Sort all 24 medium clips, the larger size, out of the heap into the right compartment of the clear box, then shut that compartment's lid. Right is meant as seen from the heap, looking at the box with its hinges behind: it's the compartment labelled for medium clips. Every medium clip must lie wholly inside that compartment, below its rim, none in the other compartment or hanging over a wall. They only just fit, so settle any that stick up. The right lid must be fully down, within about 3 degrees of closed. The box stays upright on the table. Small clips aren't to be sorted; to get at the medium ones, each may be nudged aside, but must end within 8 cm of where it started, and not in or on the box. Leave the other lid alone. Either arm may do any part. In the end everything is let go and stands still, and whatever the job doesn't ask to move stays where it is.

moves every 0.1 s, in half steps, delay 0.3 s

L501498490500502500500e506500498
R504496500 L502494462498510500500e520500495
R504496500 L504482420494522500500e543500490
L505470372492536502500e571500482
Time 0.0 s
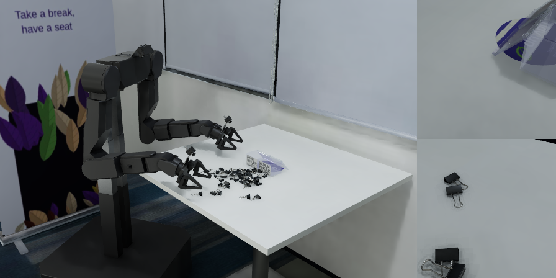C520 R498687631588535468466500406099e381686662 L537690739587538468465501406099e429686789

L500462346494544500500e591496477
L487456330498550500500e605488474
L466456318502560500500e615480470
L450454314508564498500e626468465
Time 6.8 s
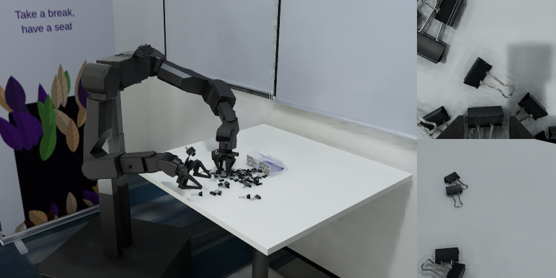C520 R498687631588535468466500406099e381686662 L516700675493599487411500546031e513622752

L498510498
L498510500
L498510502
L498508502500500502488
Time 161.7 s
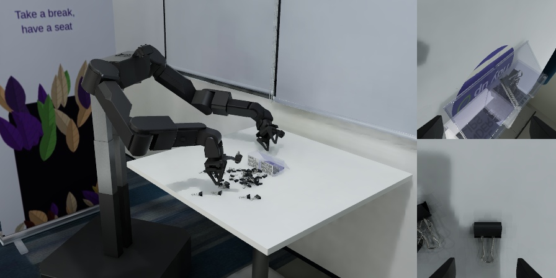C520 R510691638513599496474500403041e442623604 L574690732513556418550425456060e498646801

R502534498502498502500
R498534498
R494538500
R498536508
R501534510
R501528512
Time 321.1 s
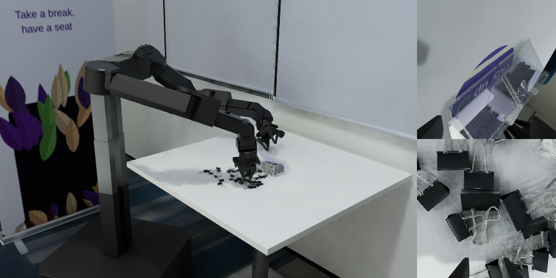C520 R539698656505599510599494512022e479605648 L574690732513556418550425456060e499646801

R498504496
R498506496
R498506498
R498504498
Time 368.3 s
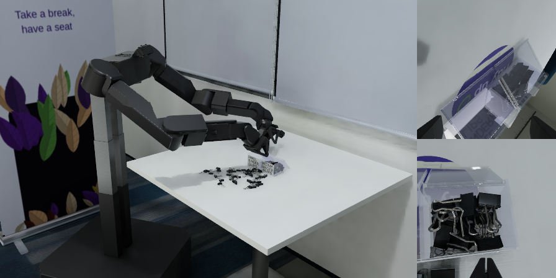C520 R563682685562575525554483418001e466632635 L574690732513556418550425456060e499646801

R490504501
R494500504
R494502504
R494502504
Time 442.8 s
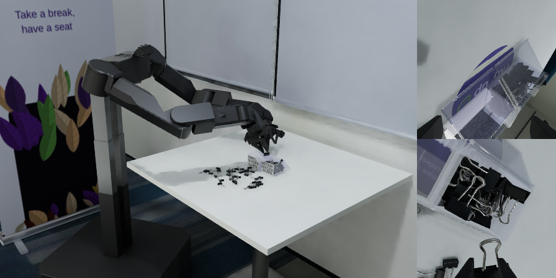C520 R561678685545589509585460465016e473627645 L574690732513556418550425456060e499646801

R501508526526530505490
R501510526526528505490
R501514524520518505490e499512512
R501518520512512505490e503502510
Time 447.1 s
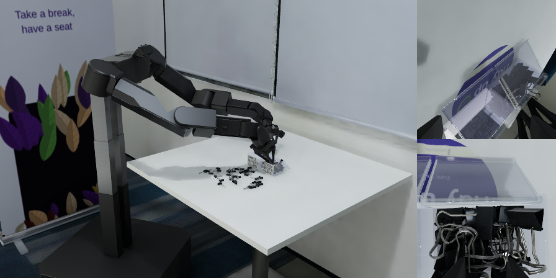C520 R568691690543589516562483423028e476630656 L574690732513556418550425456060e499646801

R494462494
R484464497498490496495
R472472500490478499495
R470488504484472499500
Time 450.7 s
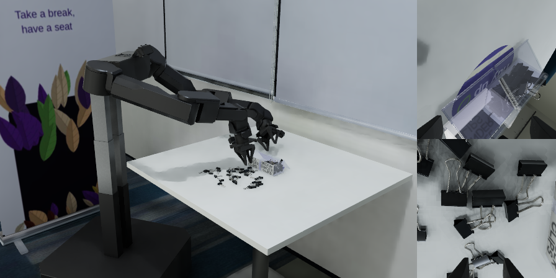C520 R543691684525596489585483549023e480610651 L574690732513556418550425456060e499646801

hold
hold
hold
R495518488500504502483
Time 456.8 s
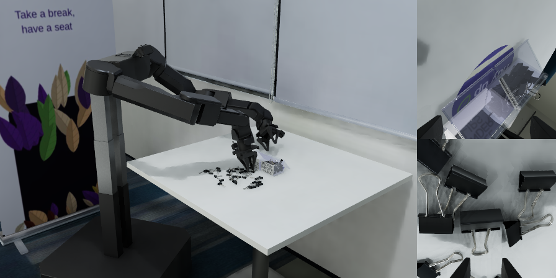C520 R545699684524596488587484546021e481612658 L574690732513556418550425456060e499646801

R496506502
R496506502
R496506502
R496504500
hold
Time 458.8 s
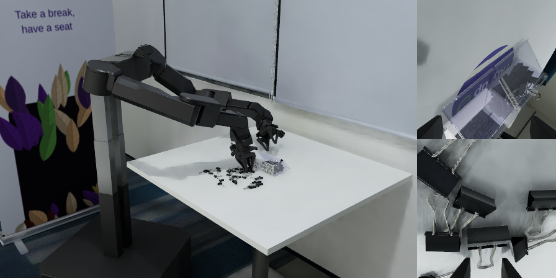C520 R544701685524596487587485547021e481614658 L574690732513556418550425456060e499646801

R503514490
R502514496
R502510498
R500506498
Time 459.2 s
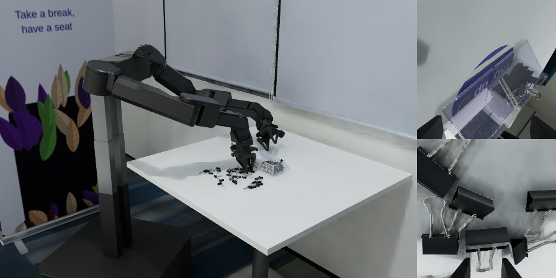C520 R544702685523597489587484546021e481614659 L574690732513556418550425456060e499646801

R500506498498500498485
R500506498498500500485
R498506498498500500495
R498506498
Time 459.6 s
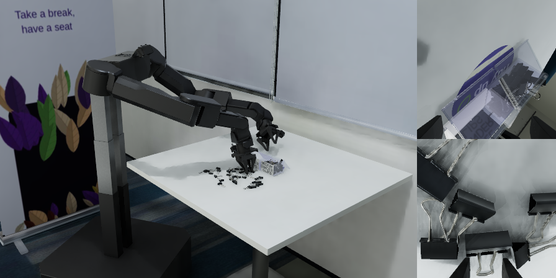C520 R545702685524596488587484546016e481615659 L574690732513556418550425456060e499646801

R496506500
R496506500
R496506500
R496506500
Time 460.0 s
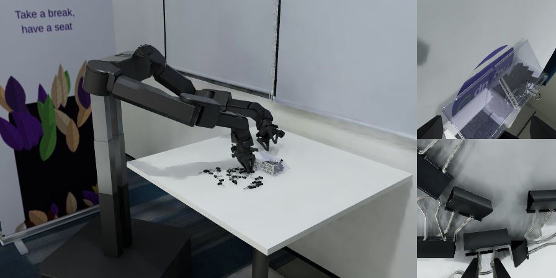C520 R545702684524596488587484546010e481615659 L574690732513556418550425456060e499646801

R496506500
R496506500
R496506500
R494494502
R492482502
R488452507
R494420500
R506400498504500496491
R522384499504500492491
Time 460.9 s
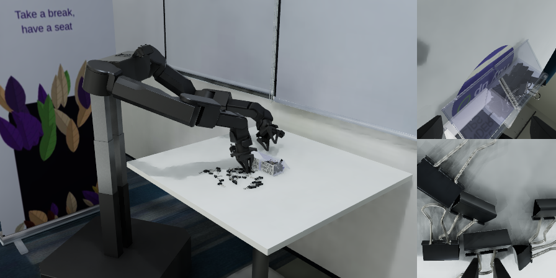C520 R542702685523596486587486547010e481614658 L574690732513556418550425456060e499646801

R524416501504498492491
R518458499504498494491
R510480491
R508484492
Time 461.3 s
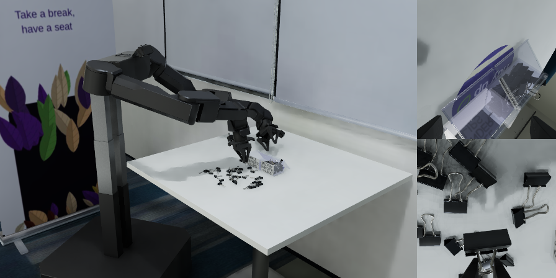C520 R541688686522597487588486546010e480610652 L574690732513556418550425456060e499646801

R508484492
R508486492
R508486496
R506490498
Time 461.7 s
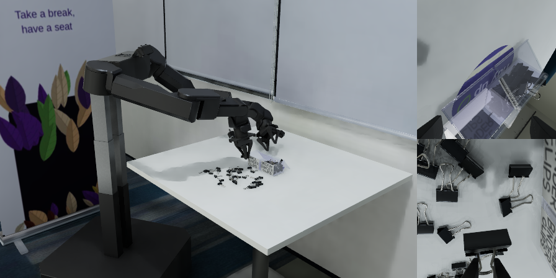C520 R541686686523597488587485547010e480608651 L574690732513556418550425456060e499646801

R504494500
R504494500
R504494498
R504494500
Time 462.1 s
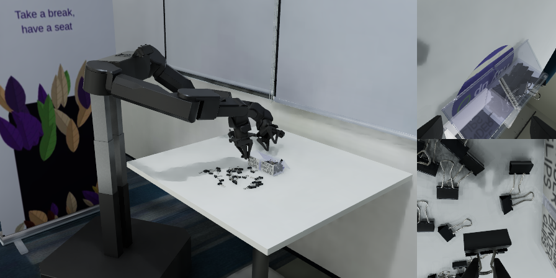C520 R542685686523597488587485546010e480608650 L574690732513556418550425456060e499646801

R502496498
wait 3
R522496499503492490491
R546490499509482479491
R548486493509478475491
R545490490505478474491
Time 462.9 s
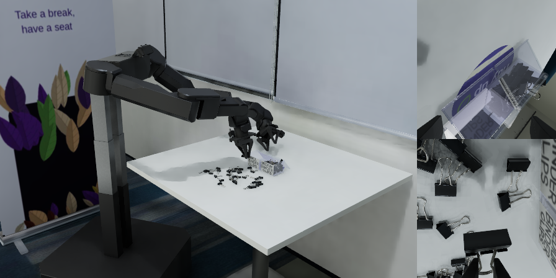C520 R543685686525596490586482547010e480607650 L574690732513556418550425456060e499646801

R542496492505478476491
R540498498505478478491
R522498497501488486491
R518500493499490488491
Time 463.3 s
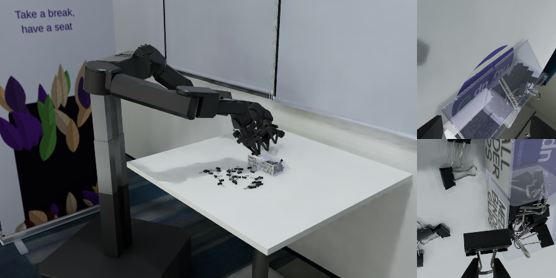C520 R555681686544590502573462558010e479604647 L574690732513556418550425456060e499646801

R524498499503486484491
R522502493501490484491
R509506489500496492491
R502518496500496498491
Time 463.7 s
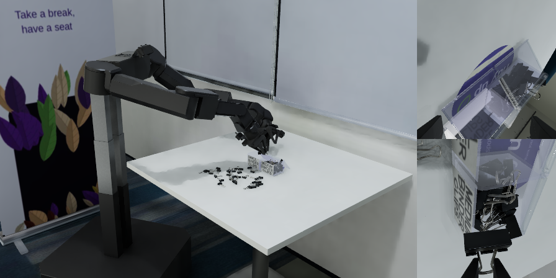C520 R561679686556582511560451564010e478604645 L574690732513556418550425456060e499646801

R506518502500496496491
R508520500500498496491
R508524500500498496491
R506530500500498498491
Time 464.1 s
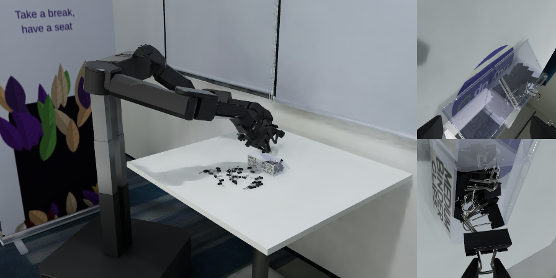C520 R565677686562577515552446566010e478604644 L574690732513556418550425456060e499646801

R506530504500496498491
R502524506
R496520506
R496516508
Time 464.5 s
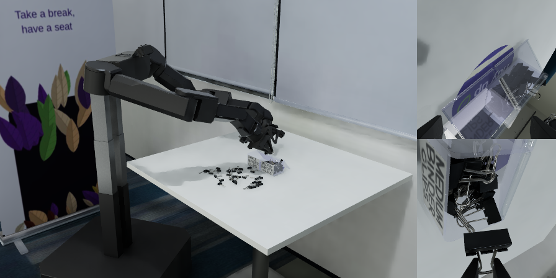C520 R568678685565574516548443567010e478605644 L574690732513556418550425456060e499646801

R496516506
R494516508
R494514506
R496508504
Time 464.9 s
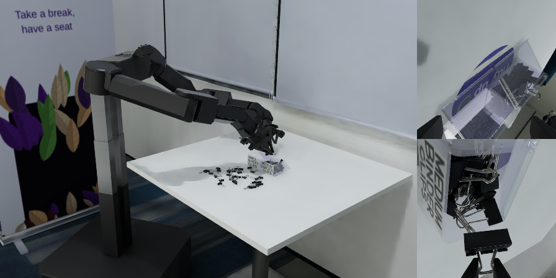C520 R568679684565574516548443567010e478606645 L574690732513556418550425456060e499646801

hold
hold
hold
hold
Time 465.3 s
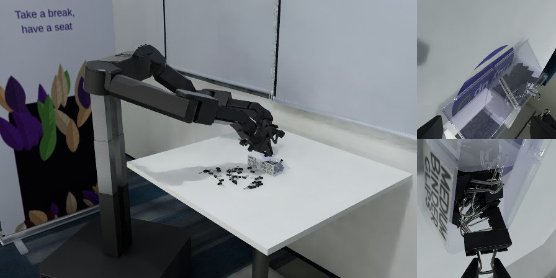C520 R568681685565575517548444567010e479607646 L574690732513556418550425456060e499646801

R507482516
R512466533
R519484549
R525504549
R515512521
R504508498
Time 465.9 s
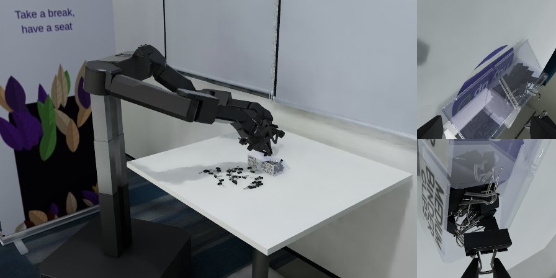C520 R568681691563575517548445568010e480607650 L574690732513556418550425456060e499646801

R499506486
R501500484
R503500484
R501500486
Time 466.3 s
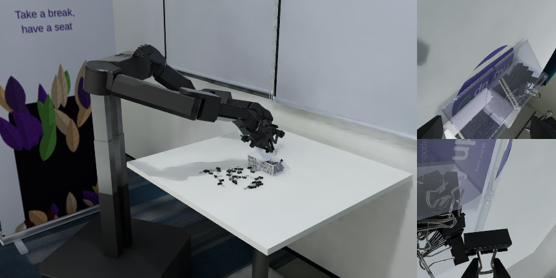C520 R570681696564575518547443568010e481607655 L574690732513556418550425456060e499646801

R505508490
R506518498
R504526504
R503530514
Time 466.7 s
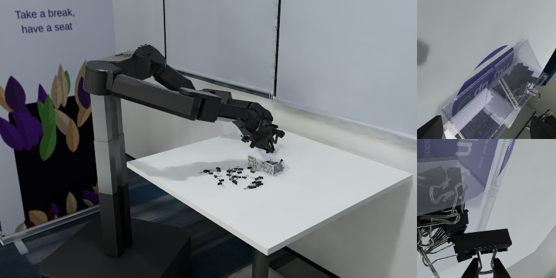C520 R571681694565574517547443567010e481608655 L574690732513556418550425456060e499646801

R503524522
R503520518
R503516512
R503514510
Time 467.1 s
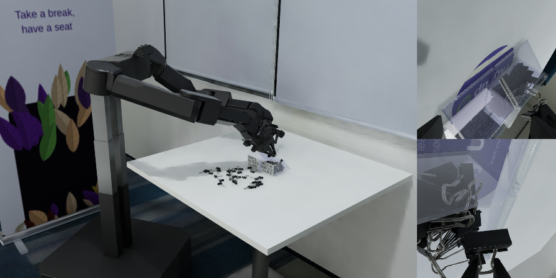C520 R572686694565574516548443567010e481610657 L574690732513556418550425456060e499646801

R501508512498498500514
R499504512498498500507
R499500512500498500505
R499500514
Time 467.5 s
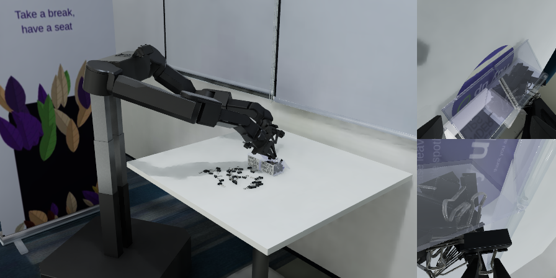C520 R573688694565575516548444567010e482612660 L574690732513556418550425456060e499646801

R497494510
R494488506
R488474501
R484466495
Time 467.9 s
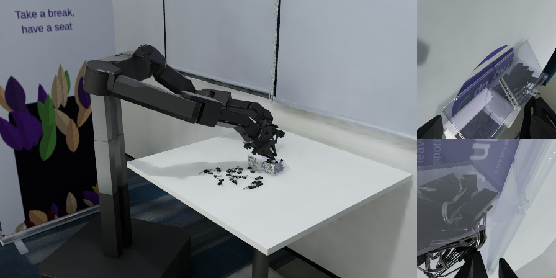C520 R573688694565575516548444567017e482612660 L574690732513556418550425456060e499646801

R475450483508506502500
R469436484514512501500
R474452495522514501489
R482472505528520504489
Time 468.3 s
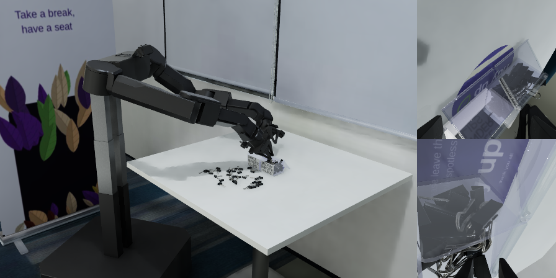C520 R568686693563576514551445566017e480611654 L574690732513556418550425456060e499646801

R488488505528524506500
R488498503530524508506
R486506493531526510505
R491500486529528508505
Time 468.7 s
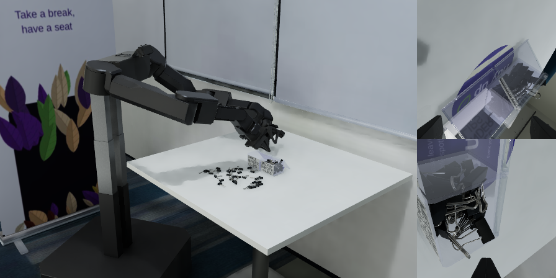C520 R566678691565574517561437548000e477610644 L574690732513556418550425456060e499646801

R491496490529528508505
R492496494529526508505
R490498495529526508505
R491498490529528508505
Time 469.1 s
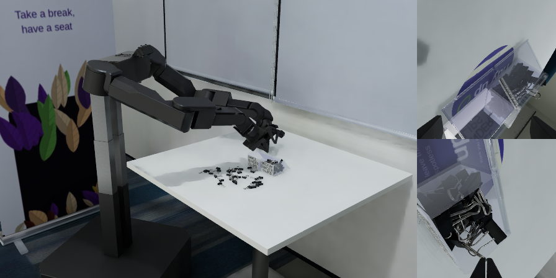C520 R564680690563576518571434524001e475615641 L574690732513556418550425456060e499646801

R492498492528526506505
R492496492528526506505
R490496493529526508505
R492494492529528508505
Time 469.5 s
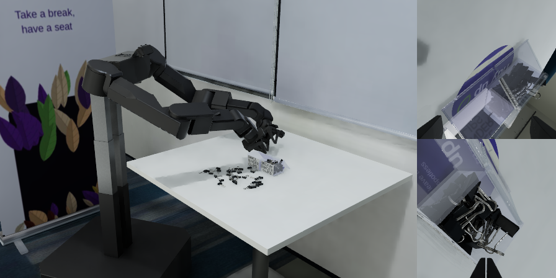C520 R562680689562576520578438494001e471622637 L574690732513556418550425456060e499646801

R491494490529528508505
R492496492529526508505
R491496490527526509505
R491494490527528509505
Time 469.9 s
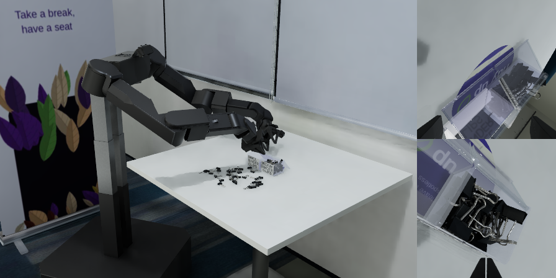C520 R560680687561576523578448466001e468629635 L574690732513556418550425456060e499646801

R492494492529528508505
R492496492529526508505
R494494494516514503505
R498492494506504500505
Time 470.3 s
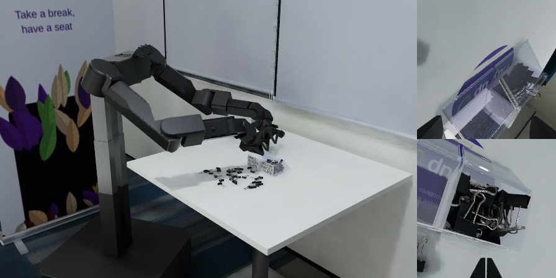C520 R559681686560576524573460445001e464635634 L574690732513556418550425456060e499646801

R502490496502500498505
R502490496502500498505
R502490494500502498505
R502490494500502498505
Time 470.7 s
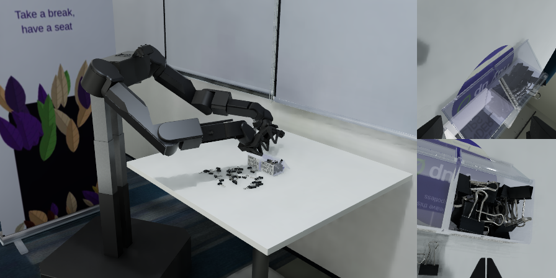C520 R557681686559576526569468435001e462639634 L574690732513556418550425456060e499646801

R502492496502500500505
R502496498502500500505
R502498498500500500505
R500500496500500500505
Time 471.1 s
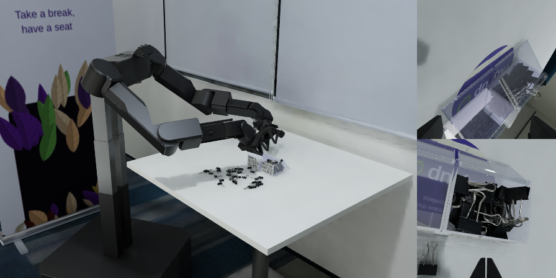C520 R558680686560576526569468435001e462639634 L574690732513556418550425456060e499646801

R500500498500500500505
R500500498500500500505
R502500500500500500505
R500500500500500500505
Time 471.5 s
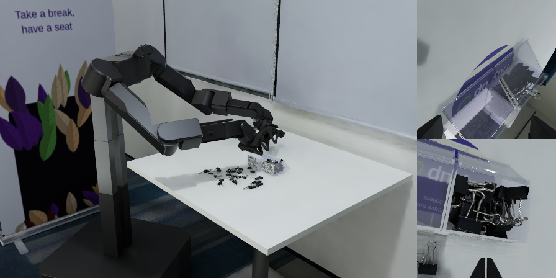C520 R558680685560576526569468435001e462639634 L574690732513556418550425456060e499646801

R498502498510512505500
R496504496521524509500
R498510504520520507500
R495520516514510507500
R503516516510508505500
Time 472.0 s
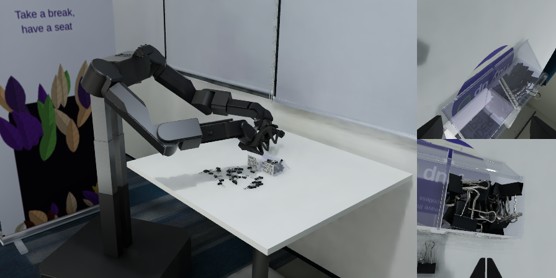C520 R558679683561576525563474426001e461640634 L574690732513556418550425456060e499646801

R507512516510508503500
R503514512508504504500
R497514510
R496510508
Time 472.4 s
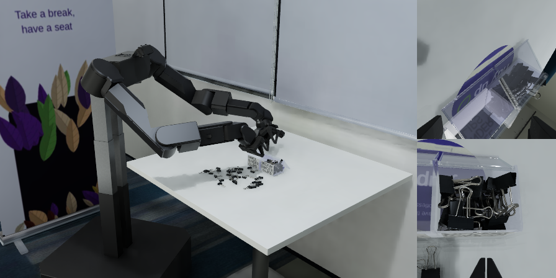C520 R558681683560576526558481421001e460643635 L574690732513556418550425456060e499646801

R499506510
R499504510
R499506510
R499504510
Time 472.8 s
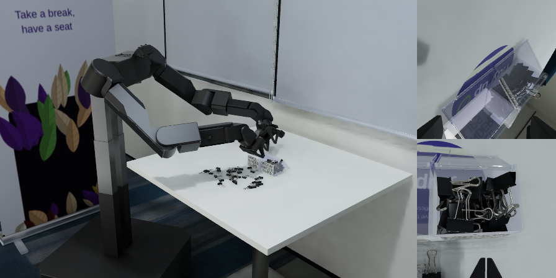C520 R559682683560576527557483420001e460643636 L574690732513556418550425456060e499646801

R498504506
hold
hold
hold
R522498507496502494500
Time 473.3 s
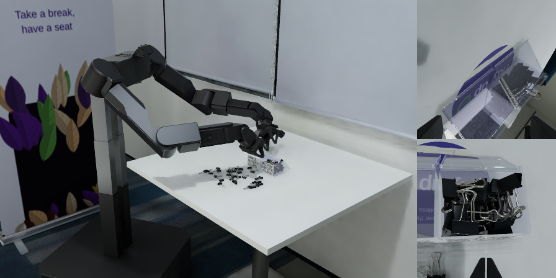C520 R559683684559576527557484420001e461643638 L574690732513556418550425456060e499646801

R545498516489504491500
R555496521485504489500
R559486521485504487500
R538488502490504493500
R532498496490504495500
R536504494489504491500
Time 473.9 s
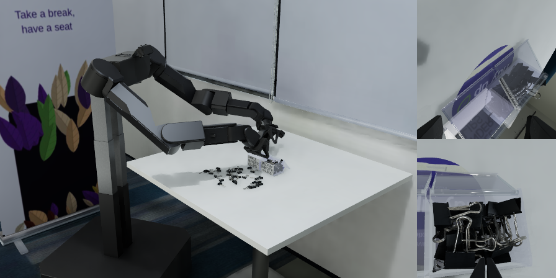C520 R566684688565573523554477419001e465642643 L574690732513556418550425456060e499646801

R532502494490504493500
R528494502490502493500
R528494498490502493500
R524496495490502495500
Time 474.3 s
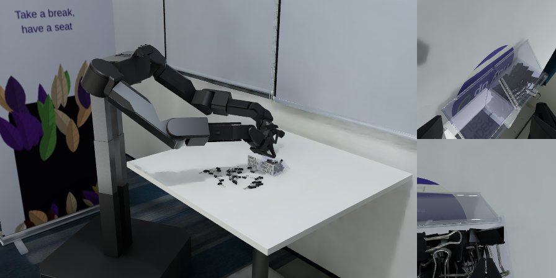C520 R573685689570570517550470419001e470638649 L574690732513556418550425456060e499646801

R522494493492502494500
R520494493492502494500
R514492493492502496500
R514494497494500498500
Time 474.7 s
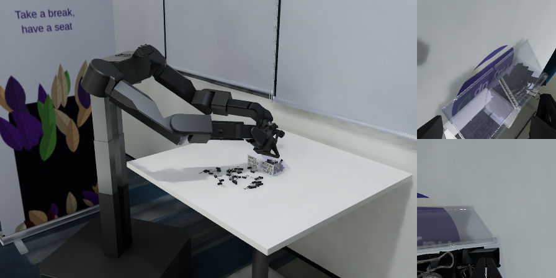C520 R577686690572568514548466419001e472636653 L574690732513556418550425456060e499646801

R516496497e515474513
R514496493
R508492494
R506492494
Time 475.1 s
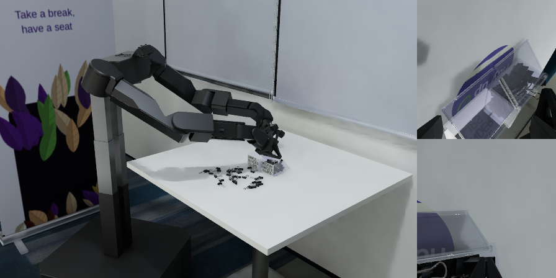C520 R579687690573567512547464419001e473635656 L574690732513556418550425456060e499646801

R506490494
R506492494
R506490494
R506492494
R504492496
